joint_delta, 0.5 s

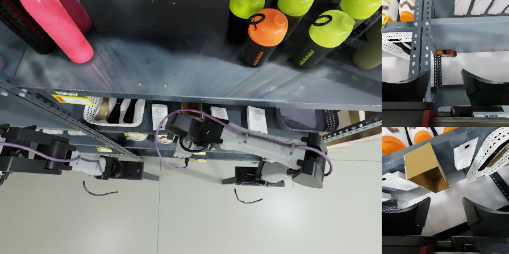R joints 72 89 72 -48 18 -102, 194 16 167, 42 30 -86, 9 93 36, 87. L joints 91 92 90 -86 28 -89, 107 594 221, 47 4 -88, 0 100 5, 87. Camera -59 -11 831, 31 1 -95, 5 -100 0

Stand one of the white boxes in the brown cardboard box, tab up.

R533694680460543428500
